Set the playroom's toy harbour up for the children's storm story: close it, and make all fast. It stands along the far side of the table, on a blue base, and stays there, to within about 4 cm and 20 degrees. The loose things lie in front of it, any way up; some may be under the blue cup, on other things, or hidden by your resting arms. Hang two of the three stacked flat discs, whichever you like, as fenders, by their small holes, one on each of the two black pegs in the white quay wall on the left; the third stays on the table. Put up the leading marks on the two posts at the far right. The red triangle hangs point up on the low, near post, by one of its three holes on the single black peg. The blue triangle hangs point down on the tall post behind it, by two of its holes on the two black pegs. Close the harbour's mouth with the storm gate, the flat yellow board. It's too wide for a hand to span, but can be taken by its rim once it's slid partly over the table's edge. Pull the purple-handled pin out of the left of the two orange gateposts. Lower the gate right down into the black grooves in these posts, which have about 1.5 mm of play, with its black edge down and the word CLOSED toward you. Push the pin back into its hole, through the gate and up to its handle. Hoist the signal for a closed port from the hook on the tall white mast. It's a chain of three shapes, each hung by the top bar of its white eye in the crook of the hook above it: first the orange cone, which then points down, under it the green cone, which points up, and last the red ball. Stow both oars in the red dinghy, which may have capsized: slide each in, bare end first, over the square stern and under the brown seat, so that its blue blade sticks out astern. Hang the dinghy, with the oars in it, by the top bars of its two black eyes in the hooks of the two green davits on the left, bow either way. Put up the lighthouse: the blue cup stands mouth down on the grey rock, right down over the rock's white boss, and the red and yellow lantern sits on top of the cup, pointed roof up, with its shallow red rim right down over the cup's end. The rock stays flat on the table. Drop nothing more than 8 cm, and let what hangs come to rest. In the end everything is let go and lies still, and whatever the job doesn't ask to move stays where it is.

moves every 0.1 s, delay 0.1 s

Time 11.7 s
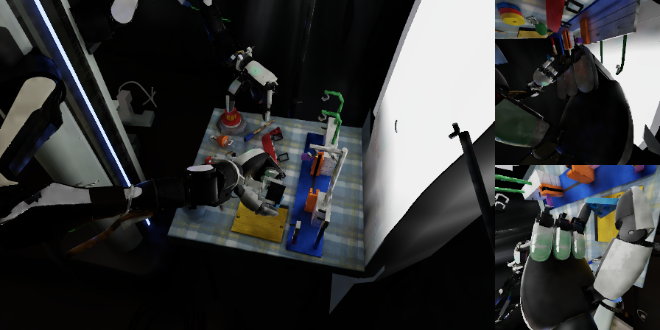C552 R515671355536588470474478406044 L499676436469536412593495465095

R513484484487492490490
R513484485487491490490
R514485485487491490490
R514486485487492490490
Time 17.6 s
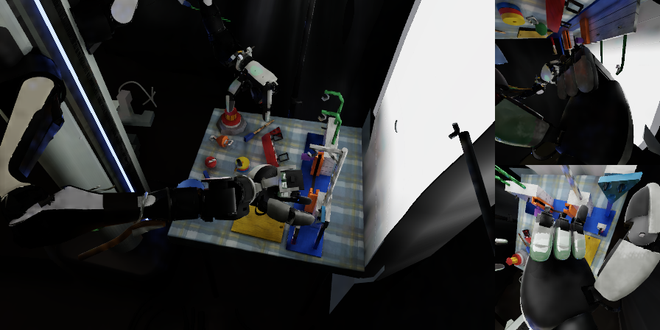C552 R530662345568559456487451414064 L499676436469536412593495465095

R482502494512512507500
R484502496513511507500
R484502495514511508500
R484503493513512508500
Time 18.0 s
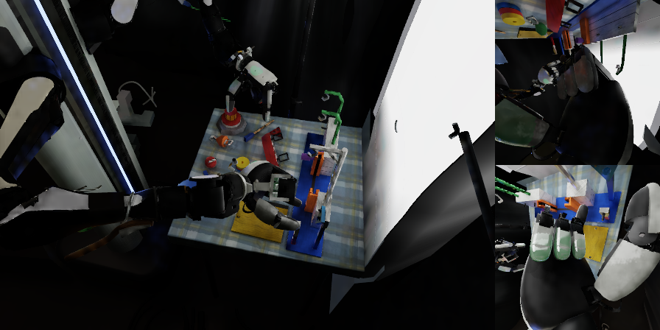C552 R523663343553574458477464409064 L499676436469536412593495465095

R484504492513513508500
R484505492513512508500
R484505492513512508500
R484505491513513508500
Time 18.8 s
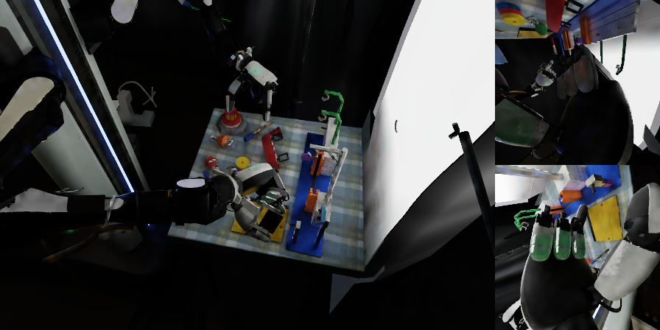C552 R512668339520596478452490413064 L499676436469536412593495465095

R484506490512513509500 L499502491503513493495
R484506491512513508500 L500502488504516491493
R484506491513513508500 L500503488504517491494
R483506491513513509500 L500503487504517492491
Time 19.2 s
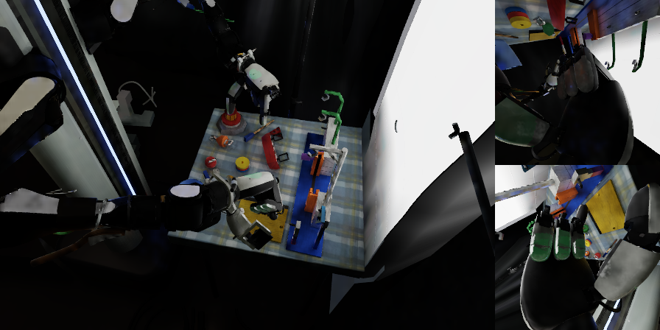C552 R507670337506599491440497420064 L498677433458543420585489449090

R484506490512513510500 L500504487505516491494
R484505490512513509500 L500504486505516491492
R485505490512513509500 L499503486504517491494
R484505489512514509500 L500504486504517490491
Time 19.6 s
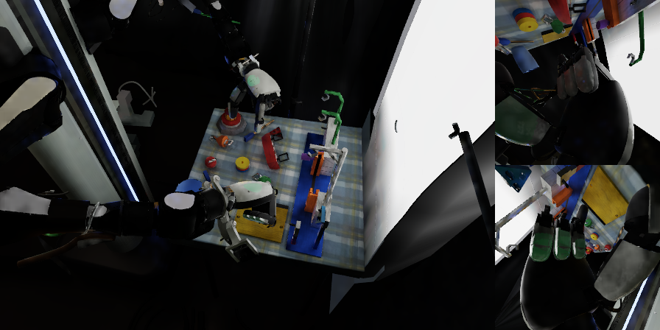C552 R500673336492599510428501430064 L497678428446553434570484430081

R485504488511514509500 L500504486504516490494
R484504489512514510500 L499504485505516491492
R485504489511513509500 L498504484505516490494
R485504489511513509500 L499504484504517489491
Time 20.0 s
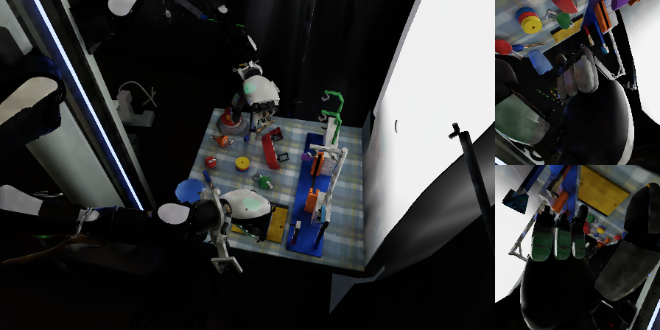C552 R494675334482594529417502445064 L497679423441564451550482415072

R485504490512514510500 L498503484504517490493
R485503490511514510500 L499503484505517490491
R485502490511513510500 L499503483504516490494
R486502490511513510500 L499503483504516490495
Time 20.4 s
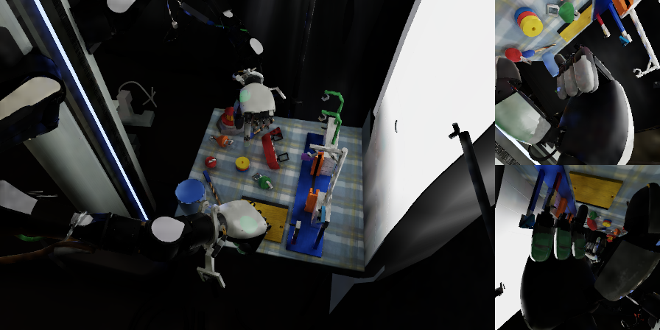C552 R488676332476583550408496462064 L496681417441576471525483405061

R486502490511514511500 L497503483505517491500
R486502491511513511500 L498503483505517490500
R486501491510513510500 L498503483505517490500
R486501491510513511500 L497505484505517490500
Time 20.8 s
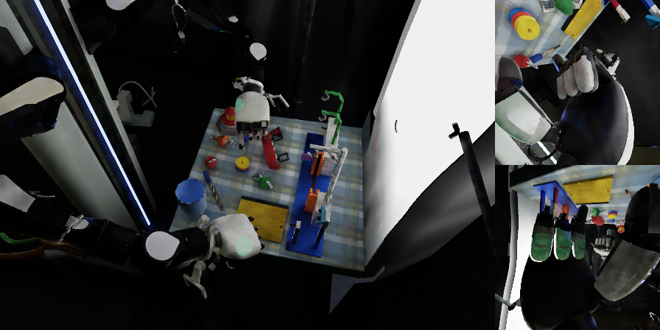C552 R484677331475572565404488476064 L495682413446583488505488401060

R486500492510513511500 L497506484505517490500
R487500492510513511500 L497507486505515492500
R487500493510513511500 L497508489505513493500
R491500494506508507500 L498505493503508496500
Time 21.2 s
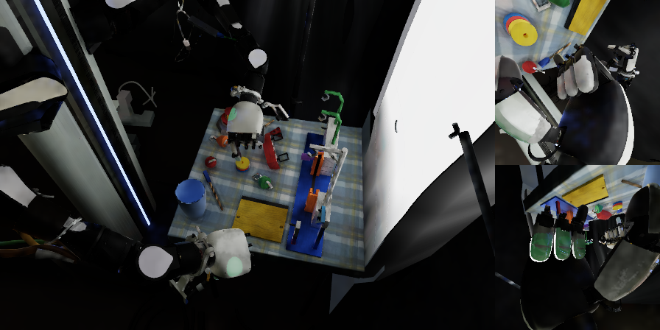C552 R478678329479554581404474492064 L495685408457590506482498402060

R494499495503504504500 L499506496501504499500
R496498497503504503500 L500506498
R496499497503504503500 L501508499
R496499496503504504500 L499509500
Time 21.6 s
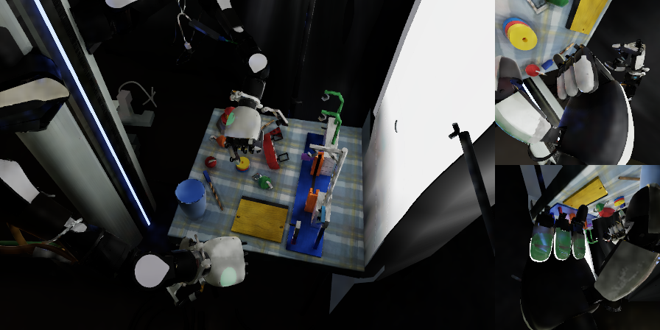C552 R476678329480550584405469496064 L495687407459591508478499403060

R496499497503504504500 L499509499
R496499497502504503500 L499508499
R497499498501503502500 L500505499
R499499498 L500502500
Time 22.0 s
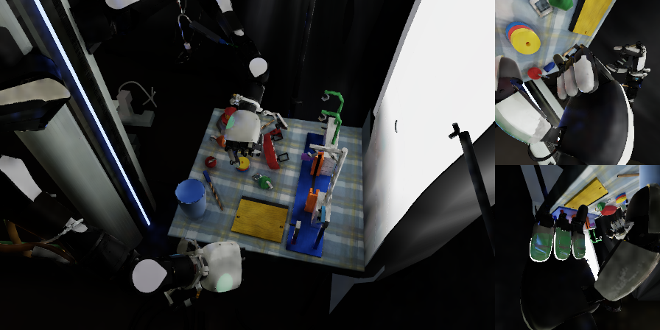C552 R475678328483545587407465500064 L494690407458591509478499403060

R500499498
hold
hold
L500509499
L500518498
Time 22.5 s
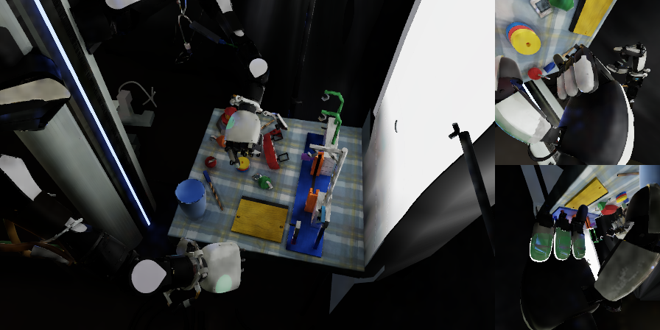C552 R475677328483545588407464500064 L495691407459591508478498403060

L499516499
L498511499
L499510499
L499511499
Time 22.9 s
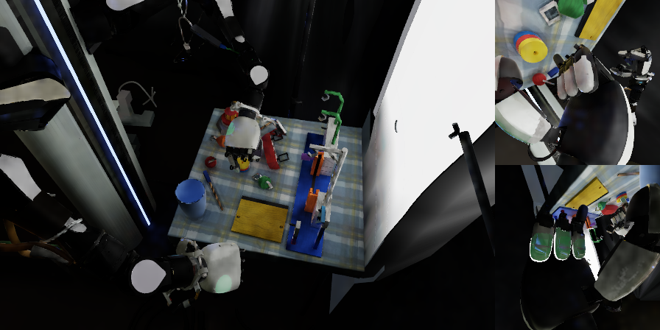C552 R475677328483545588407464501064 L495696407459591508478499403060

L499512500
L499508500
L500503499
hold
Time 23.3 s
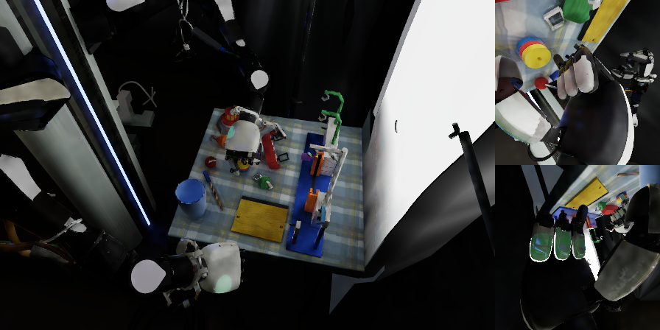C552 R475677328483545588407464501064 L494699407458591509478499403060

L500500499500500499468
L500500499500500499468
L500500500500500500478
L499499500500500500490
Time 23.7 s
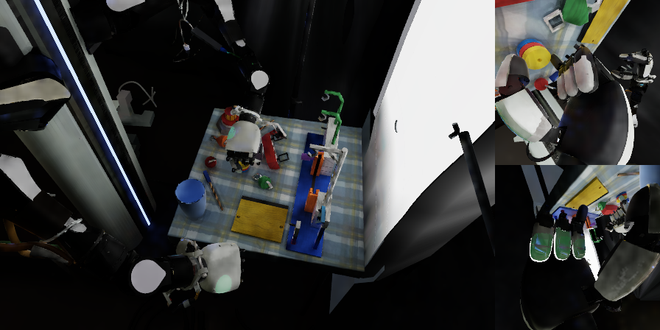C552 R475677328483545588407464501064 L495699407459591508478499402040

L500500500500500500490
L500500500500500500490
L503500499
L506499499
L507499498
L508499497
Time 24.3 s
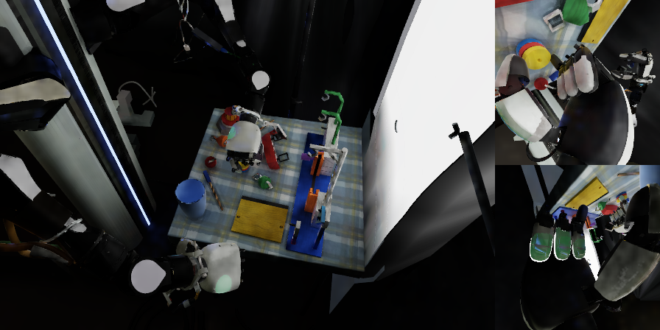C552 R475677328483545588407464501064 L496699407458590508478499402040

L507499497
L503500498
L501502499
hold
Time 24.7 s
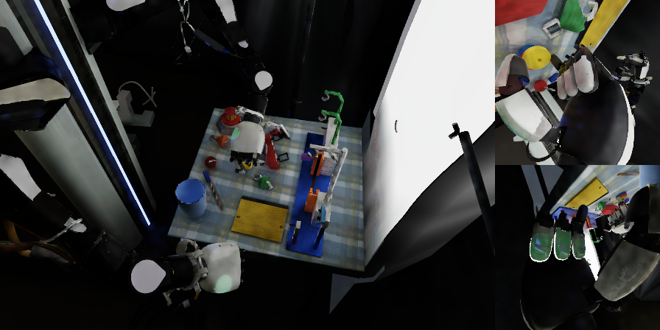C552 R475677328483545588407464501064 L497699406458590508478499402040

hold
hold
hold
L500500500500500500521
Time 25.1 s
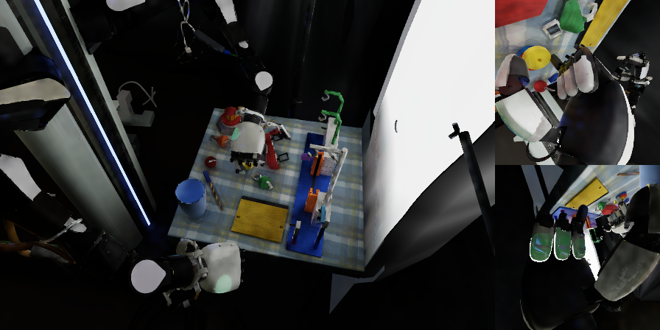C552 R475677328483545588407464501064 L498699406458591508478499402040

L500500500500500500521
L500500500500500500515
L500500500500500500509
L500500500500500500507
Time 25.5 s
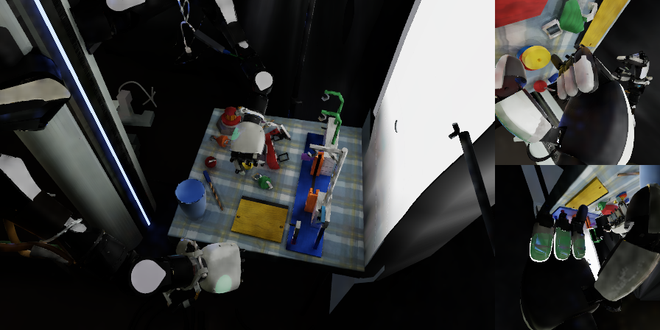C552 R475677328483545588407464501064 L498699406458591508478499402048

L500500500500500500506
L500500500500500500505
L500500500500500500505
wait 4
L512496497498499493500
L521493494497499488500
L519493495498498490500
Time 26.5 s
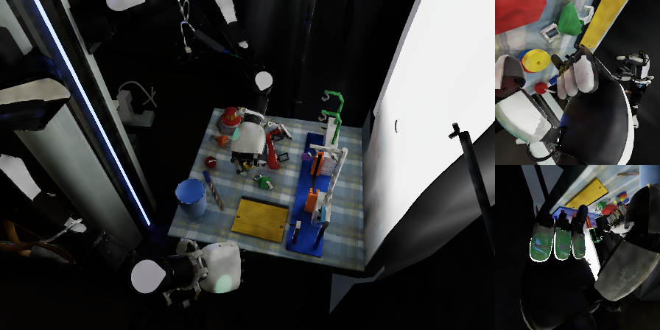C552 R475677328483545588407464501064 L500699405464593507478499402050

L509490497497498488505
L501488499496498485505
L491491504496499485505
L488496507497500488505
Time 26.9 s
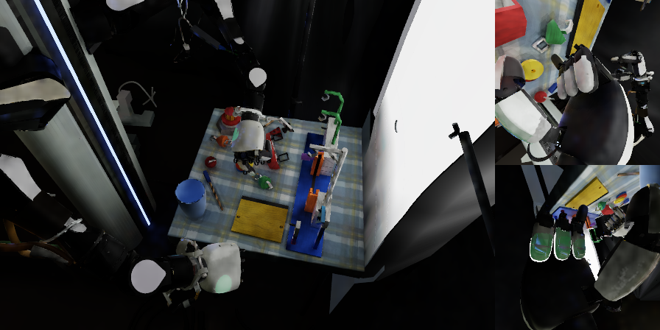C552 R475677328483545588407464501064 L504694402486599500478497402050

L488501510499500492505
L491502507500499494500
L493504505500499496500
L492505503500500497500
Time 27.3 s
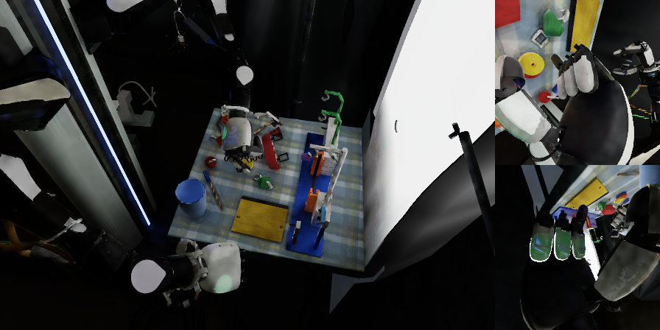C552 R475677328483545588407464501064 L501695404496600499478498403051

L492505503501500497500
L493504503501500497500
L495503502
L498501502
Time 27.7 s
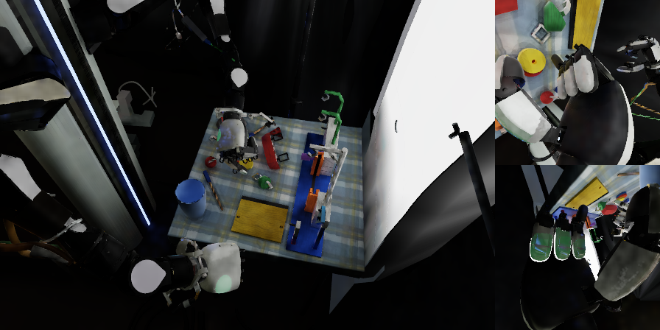C552 R475677328483545588407464501064 L498696405501600500477500403051

hold
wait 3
L499504501
L498507501
L497508502
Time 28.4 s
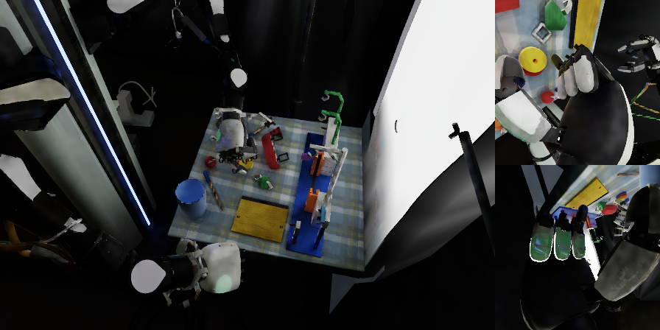C552 R475677328483545588407464501064 L498697406501600500477500403051

L498508501
L499508500
L499509499
L499506499
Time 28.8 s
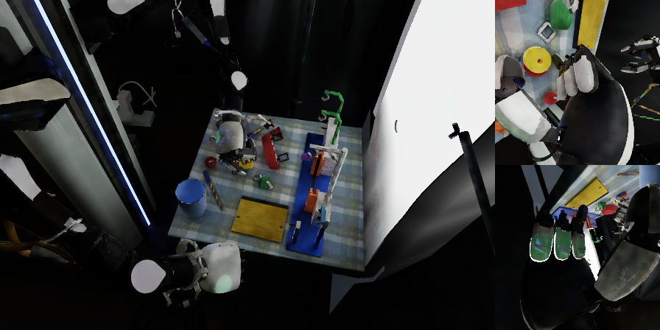C552 R475677328483545588407464501064 L498700406501600500478500403051

L499503499
L499501499500500500474
L499501499500500500474
L499501500500500501482
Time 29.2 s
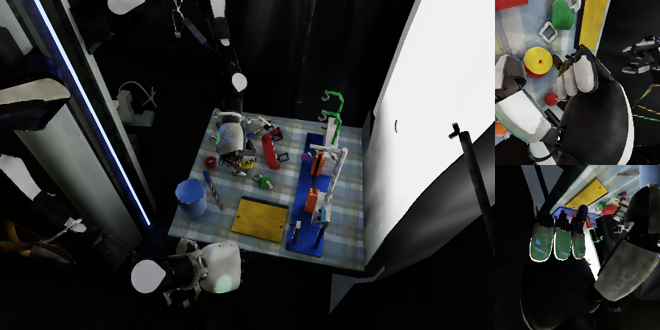C552 R475677328483545588407464501064 L498701406501600500478500403045

L500500500500500500491
L500500500500500500491
L499500500500500500491
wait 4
L501489500
L501477500
L505475503499504494490
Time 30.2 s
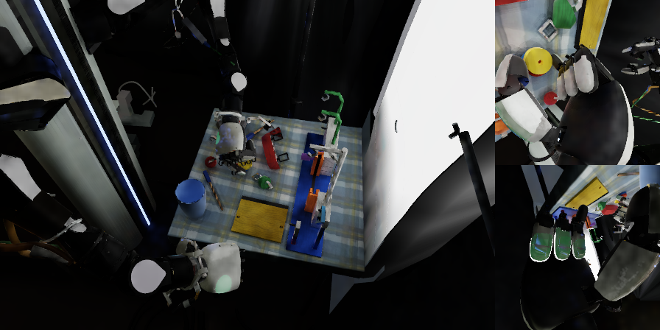C552 R475677328483545588407464501064 L497699406498600501478500402041

L513478506499508488490
L517484512500509486490
L520486515501510484490
L522488517502510484490
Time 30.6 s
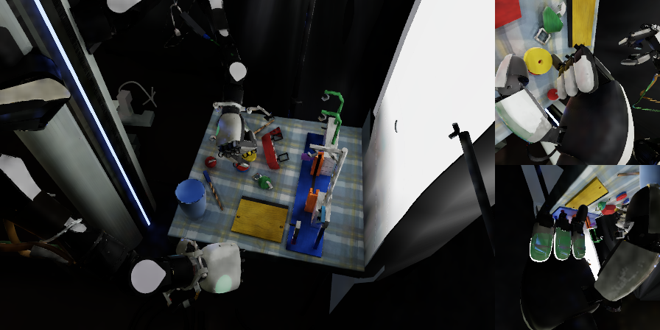C552 R475677328483545588407464501064 L501692409516599500466505406041

L524489519502510484490
L526489520502510484490
L527490521503510484490
L525490520504510484490
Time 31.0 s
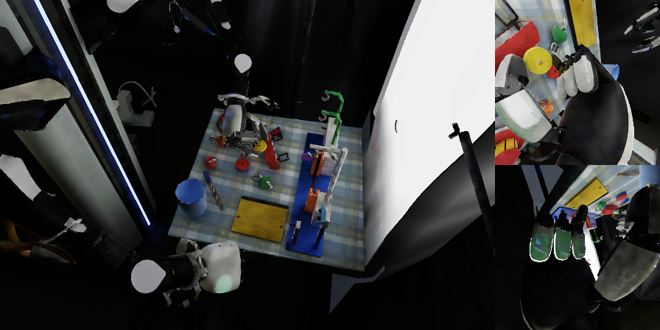C552 R475677328483545588407464501064 L509688414535594498456515412041

L524490519505510484490
L523489517505510485490
L523489516506510485490
L522489515507510485490
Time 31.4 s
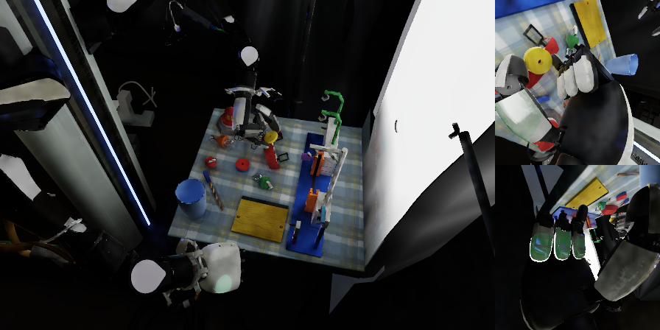C552 R475677328483545588407464501064 L517685420554584497448531421041

L522490514508510485490
L521492513508510485490
L521494513508510485490
L520497513508509485490
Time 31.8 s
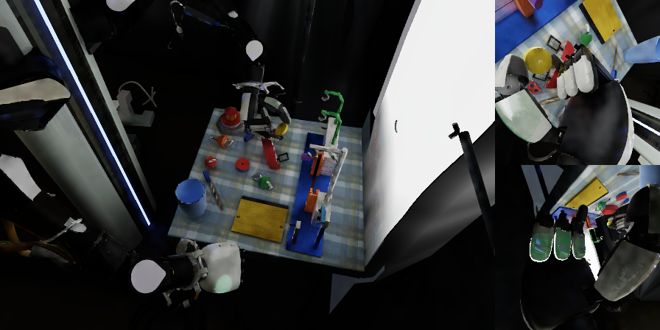C552 R475677328483545588407464501064 L526682426572570496445553435041

L520498512509509485490
L519500511509509486490
L519500510509510486490
L518502508509509486490
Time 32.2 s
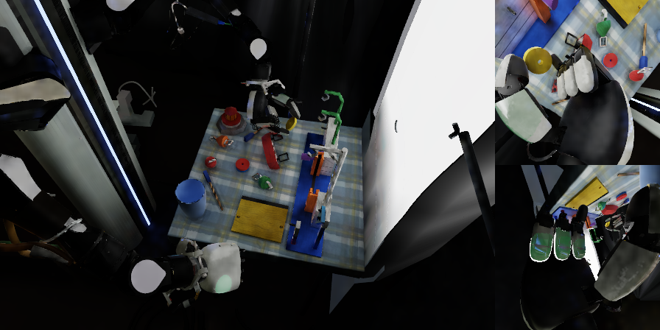C552 R475677328483545588407464501064 L533681431584554494451571450041

L518504508509509486490
L518504507509509485490
L518505508510509486490
L518505506510509486490
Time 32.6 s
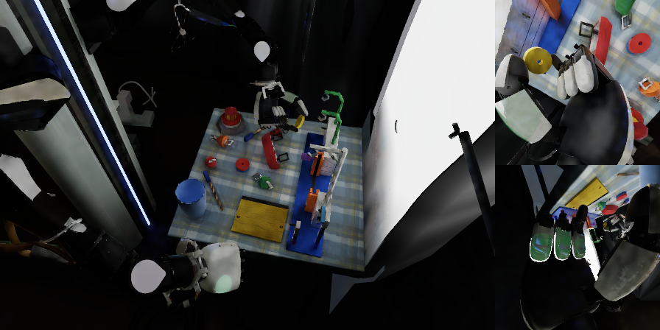C552 R475677328483545588407464501064 L539682433591540489459584463041

L518506505509509485490
L517508502508509485490
L516509500508507487490
L511506499505504492490
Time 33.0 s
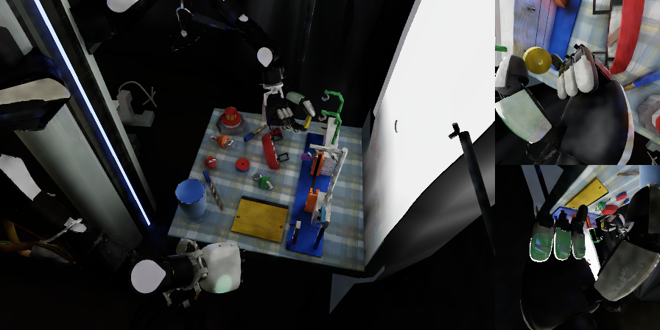C552 R475677328483545588407464501064 L545685435595523481473594479041

L508505496503504493490
L507505497503504493490
L506504497503503495490
L506502497
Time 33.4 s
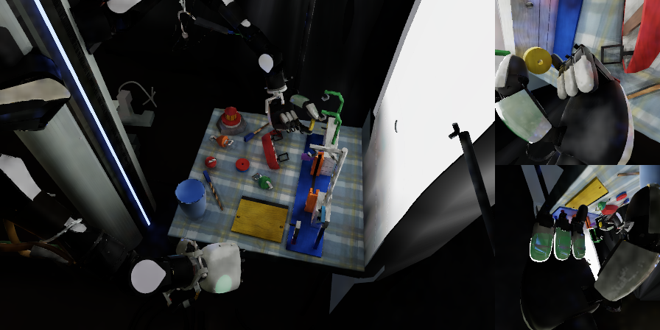C552 R475677328483545588407464501064 L549687435596514476482597486041

L507501497
L508501498
L508501498
L507500497
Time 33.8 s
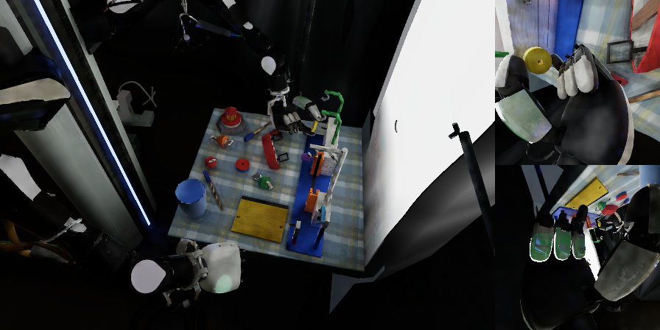C552 R475677328483545588407464501064 L551688435596514476483598488041

L504500497
L502500498
hold
hold
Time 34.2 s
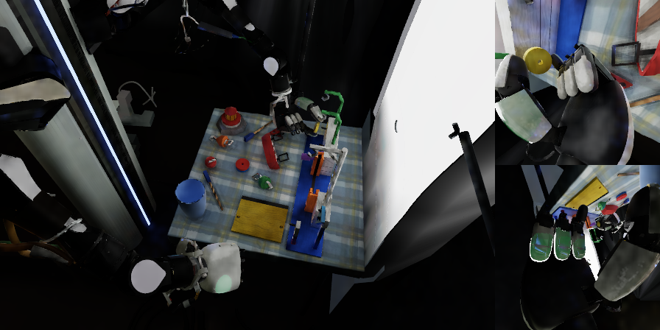C552 R475677328483545588407464501064 L552688434596514476483598488041

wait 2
L502499499
L504499498
L506499497
L506499497
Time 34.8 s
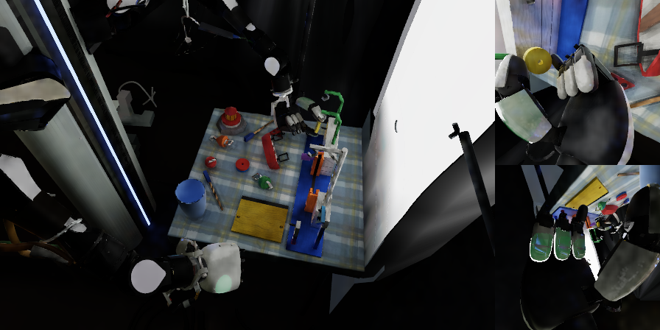C552 R475677328483545588407464501064 L553688434596514476483598488041

L504499498
hold
hold
hold
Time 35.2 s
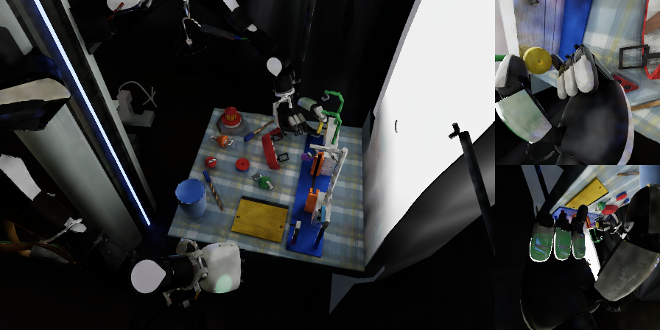C552 R475677328483545588407464501064 L554688433596514476483598488041

hold
L502500499
L505501498
L507502498
L507502498
L507502498
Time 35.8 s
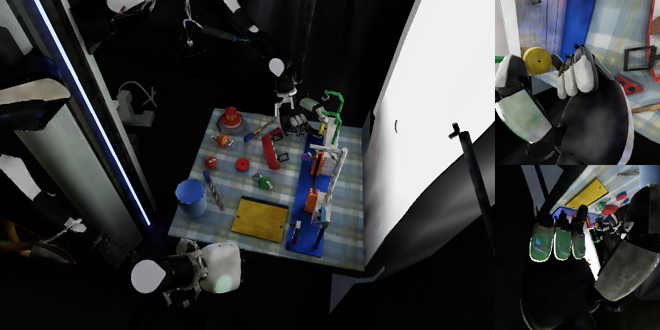C552 R475677328483545588407464501064 L556688433596513476483598488041

L508502498
L505501498
L502500499
hold
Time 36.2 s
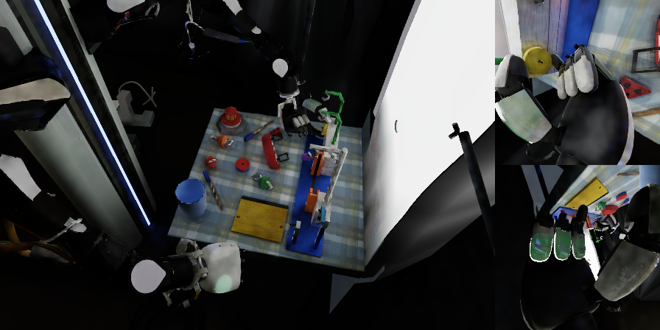C552 R475677328483545588407464501064 L558689432596514475483598488041

hold
hold
hold
L500500500
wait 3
L500500500500500500531
L500500500500500500531
L500500500500500500522
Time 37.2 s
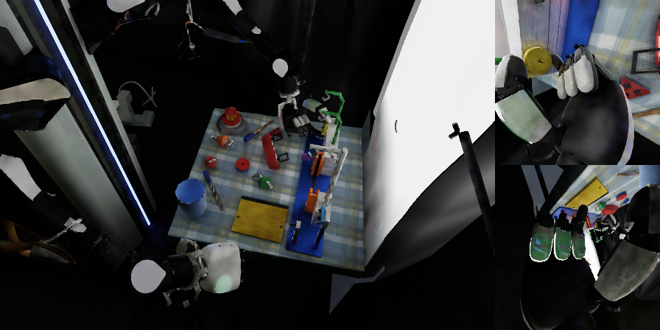C552 R475677328483545588407464501064 L558689432596514476482598487047

L500500500500500500513
L500500501500500500509
L500500501500500500507
L500500500500500500506
